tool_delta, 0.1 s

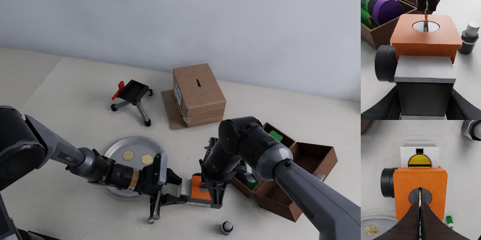R 65 566 235, -19 98 0, -5 -1 -100, 1. L 4 639 239, 87 49 -4, -5 0 -100, 42. Camera 688, 0 80 60, 100 0 0

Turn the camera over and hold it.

R498501507501499500499 L500500500500500500458
